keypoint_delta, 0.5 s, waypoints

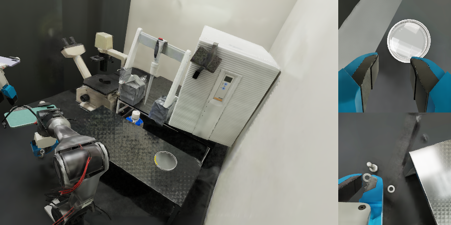R -350 708 568, -32 88 34, 74 1 67, 16. L -636 685 813, -1 95 30, 100 1 -1, 44. Camera 782, 15 54 83, 96 -27 0

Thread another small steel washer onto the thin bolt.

R496491505509498518487497498 L500500500495500500504500500
